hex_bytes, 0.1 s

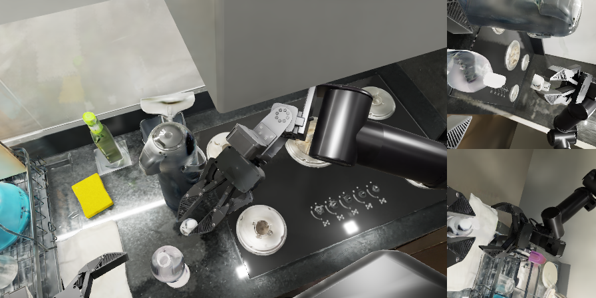R -61 573 159, -67 46 -58, -68 -7 73, 28. L -151 664 86, 81 21 54, 58 -25 -77, 103. Camera 861, 0 88 48, 100 0 0

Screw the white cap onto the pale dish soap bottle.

7FC7F486C847793829FFF7627FC81D83A7C0877006
